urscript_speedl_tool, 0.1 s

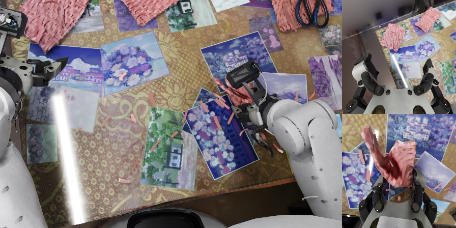R 334 840 249, -13 89 44, 85 -12 51, 64. L -155 676 283, 16 61 77, 98 -1 -20, 121. Camera 864, 16 96 24, 99 -17 0

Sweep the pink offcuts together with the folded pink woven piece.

speedl(in_tool([-0.023, -0.141, -0.032, 0.04, -0.03, 0.05]), a=5) # right
rq_move(134) # right
speedl(in_tool([0.000, 0.000, 0.000, 0.00, 0.00, 0.00]), a=5) # left
rq_move(0) # left
